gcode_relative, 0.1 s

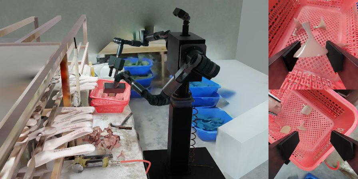R 469 -390 211, 30 18 -94, 53 -85 0, 64. L 484 -196 125, 16 -70 -69, -99 -13 -9, 47. Camera 516 1775 882, -10 -93 -34, -99 10 0

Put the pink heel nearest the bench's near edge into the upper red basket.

T1 G91 G1 X0.0 Y0.0 Z0.0 A0.0 B0.0 C0.0 S64.3
T2 G91 G1 X0.9 Y-2.2 Z-6.3 A0.2 B0.1 C0.0 S42.9
